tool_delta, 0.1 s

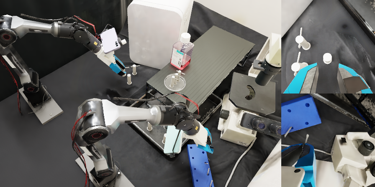R 271 798 361, 51 85 10, 22 -25 94, 2. L -88 798 776, 53 84 11, 21 0 -98, 30. Camera 904, 0 79 62, 100 0 0

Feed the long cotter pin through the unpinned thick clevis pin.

R522511489497500510498 L499501498502503508501
